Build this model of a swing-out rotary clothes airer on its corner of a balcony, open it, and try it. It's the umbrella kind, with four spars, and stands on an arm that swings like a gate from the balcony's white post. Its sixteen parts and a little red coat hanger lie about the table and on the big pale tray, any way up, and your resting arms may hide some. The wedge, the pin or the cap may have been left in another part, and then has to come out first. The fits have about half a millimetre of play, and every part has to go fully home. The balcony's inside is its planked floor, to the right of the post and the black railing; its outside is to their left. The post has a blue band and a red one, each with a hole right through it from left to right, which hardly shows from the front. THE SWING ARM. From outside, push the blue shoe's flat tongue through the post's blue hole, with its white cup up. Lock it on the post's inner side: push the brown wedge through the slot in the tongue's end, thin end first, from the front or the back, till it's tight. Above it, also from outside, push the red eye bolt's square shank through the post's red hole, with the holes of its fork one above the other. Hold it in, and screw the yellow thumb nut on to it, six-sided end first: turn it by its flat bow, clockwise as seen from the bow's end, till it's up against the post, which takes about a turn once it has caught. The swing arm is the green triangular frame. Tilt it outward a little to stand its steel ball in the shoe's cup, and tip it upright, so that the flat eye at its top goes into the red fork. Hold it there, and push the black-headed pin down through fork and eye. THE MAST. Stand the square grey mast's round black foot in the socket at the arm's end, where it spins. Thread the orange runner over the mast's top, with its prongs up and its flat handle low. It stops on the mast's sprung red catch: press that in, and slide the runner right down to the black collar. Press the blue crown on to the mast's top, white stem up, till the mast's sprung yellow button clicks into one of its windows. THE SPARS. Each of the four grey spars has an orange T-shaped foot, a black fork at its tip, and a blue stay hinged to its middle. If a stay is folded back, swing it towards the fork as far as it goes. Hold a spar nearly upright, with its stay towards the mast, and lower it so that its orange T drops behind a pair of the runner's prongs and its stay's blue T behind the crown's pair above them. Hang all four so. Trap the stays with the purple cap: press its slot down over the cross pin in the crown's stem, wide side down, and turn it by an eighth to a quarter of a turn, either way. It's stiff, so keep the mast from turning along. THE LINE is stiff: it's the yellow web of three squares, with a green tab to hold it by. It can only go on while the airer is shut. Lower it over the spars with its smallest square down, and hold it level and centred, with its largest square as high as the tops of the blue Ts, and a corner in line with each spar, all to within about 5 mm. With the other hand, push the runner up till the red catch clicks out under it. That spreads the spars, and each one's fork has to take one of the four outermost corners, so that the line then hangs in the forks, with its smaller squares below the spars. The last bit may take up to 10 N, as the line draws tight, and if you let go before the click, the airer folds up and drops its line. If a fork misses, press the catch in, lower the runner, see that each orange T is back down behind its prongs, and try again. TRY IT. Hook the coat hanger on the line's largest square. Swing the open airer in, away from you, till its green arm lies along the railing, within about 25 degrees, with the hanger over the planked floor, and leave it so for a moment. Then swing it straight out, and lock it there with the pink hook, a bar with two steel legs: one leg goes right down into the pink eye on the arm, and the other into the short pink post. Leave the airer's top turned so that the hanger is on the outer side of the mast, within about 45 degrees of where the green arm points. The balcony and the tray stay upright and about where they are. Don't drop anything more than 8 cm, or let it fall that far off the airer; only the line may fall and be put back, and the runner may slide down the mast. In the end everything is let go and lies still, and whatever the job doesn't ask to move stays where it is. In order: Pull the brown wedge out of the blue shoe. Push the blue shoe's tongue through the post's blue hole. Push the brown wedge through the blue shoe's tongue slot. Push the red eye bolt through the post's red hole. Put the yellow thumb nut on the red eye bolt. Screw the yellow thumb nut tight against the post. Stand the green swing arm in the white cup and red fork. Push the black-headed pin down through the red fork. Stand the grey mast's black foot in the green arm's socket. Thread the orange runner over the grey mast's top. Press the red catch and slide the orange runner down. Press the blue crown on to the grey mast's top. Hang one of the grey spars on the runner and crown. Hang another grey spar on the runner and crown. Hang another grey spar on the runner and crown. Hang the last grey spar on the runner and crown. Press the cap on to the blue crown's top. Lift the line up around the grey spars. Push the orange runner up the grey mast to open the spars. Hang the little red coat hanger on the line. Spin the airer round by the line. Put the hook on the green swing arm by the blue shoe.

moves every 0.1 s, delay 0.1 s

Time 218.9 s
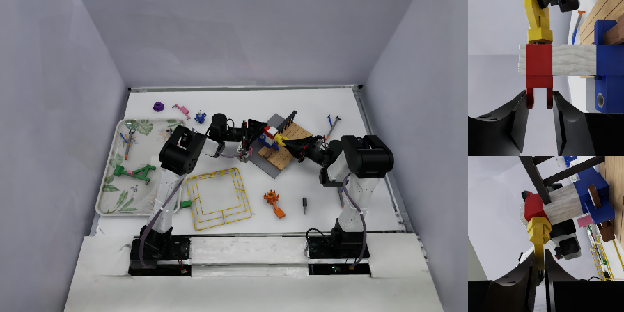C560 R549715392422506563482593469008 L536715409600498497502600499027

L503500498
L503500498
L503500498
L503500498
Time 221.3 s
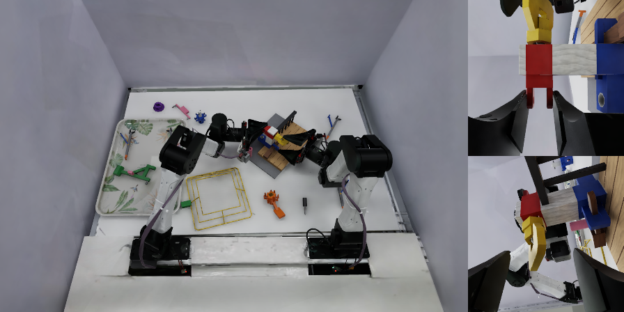C560 R548716392423505563494599486075 L536715409600498497502600501027

R502493501550501464500 L503500498
R502492501551502462500 L503500498
R502490501551503462500 L503500498
R501489501551503461500 L503500498
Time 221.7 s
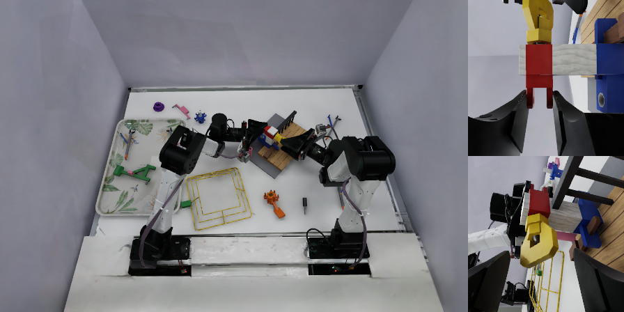C560 R548717392423502564526592529075 L536715409600498497502600501027

R501489502551503461500 L503500498
R499494502549502460500 L503500498
R499500501546503460500 L503500498
R500504501544503460500 L503500498
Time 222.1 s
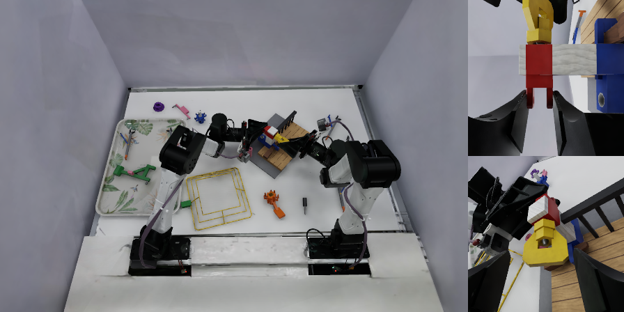C560 R549715392423498564553554565075 L536715409600498497502600501027

R500506501543504460500 L503500498
R501505502544504459500 L503501498
R502503502544504459500 L503500498
R502500502545503459500 L503500498
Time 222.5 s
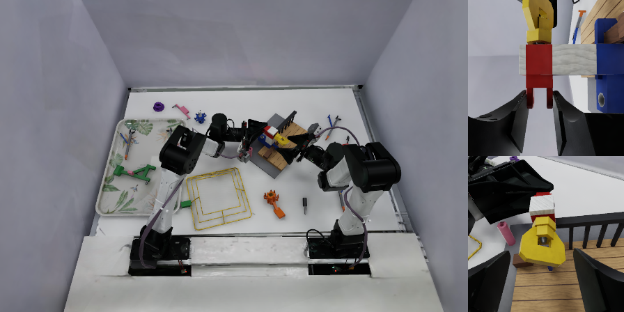C560 R549717393423500564564501577075 L536715409600498497502600501027

R503497502545503459500 L503500498
R502496502545502459500 L503500498
R502495502545502459500 L503500498
R502493502546501458500 L503500498
